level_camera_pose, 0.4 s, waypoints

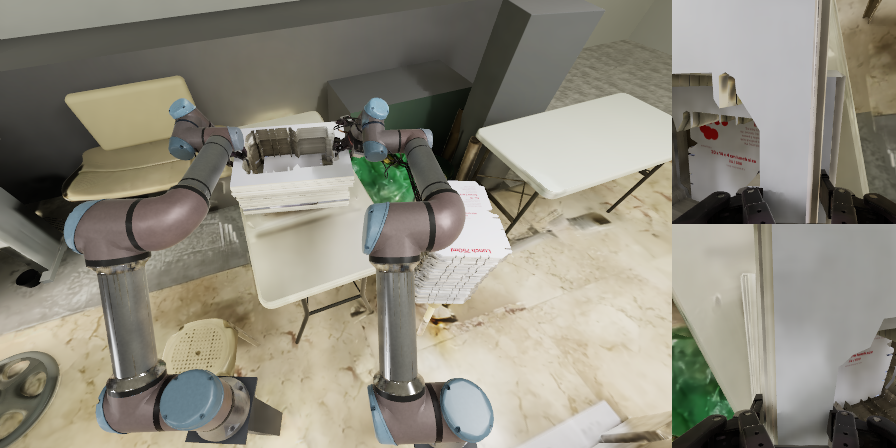R 12 761 965, -37 86 34, -93 -36 -10, 54. L -409 761 915, 33 92 20, -93 36 -11, 50. Camera 958, -2 79 62, 100 2 0
R503690491463586534407464490054 L398690479533592520407536489050

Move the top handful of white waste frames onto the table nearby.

R516691456461586533408464486014 L411692439532592522408536486010
